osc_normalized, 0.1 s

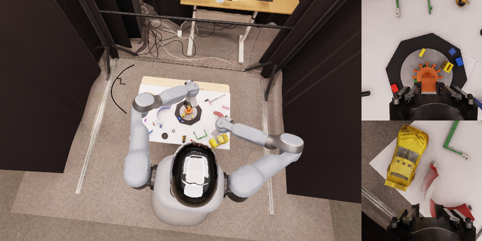R 408 -250 111, 27 -21 -94, 63 78 0, 30. L 539 18 99, 0 0 -100, -39 92 0, 28. Camera -1 42 1400, 31 2 -95, 10 -99 1

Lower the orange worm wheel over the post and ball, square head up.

[0.000, 0.000, 0.000, 0.000, 0.000, 0.000, 0.41, 0.000, 0.000, 0.000, 0.000, 0.000, 0.000, 0.65]
